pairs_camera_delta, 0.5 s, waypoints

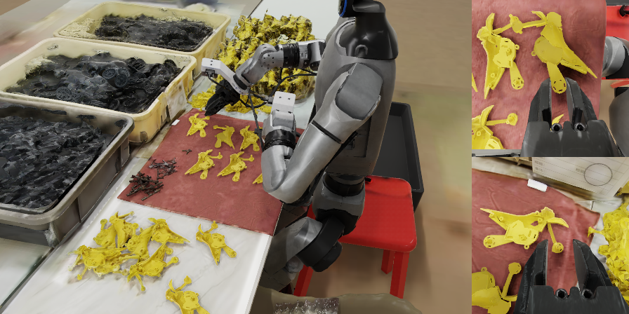R -75 -128 1267, -71 55 43, 2 -60 80, 27. L 101 -27 1141, 8 18 98, 99 13 -11, 16. Camera 687, 0 -80 -60

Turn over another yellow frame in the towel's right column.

R: position x=+0 y=+12 z=+7 rotation rx=-0.2 ry=-0.4 rz=-0.3 grip=-1 | L: position x=+0 y=+11 z=+6 rotation rx=-0.6 ry=+0.3 rz=-0.2 grip=-16
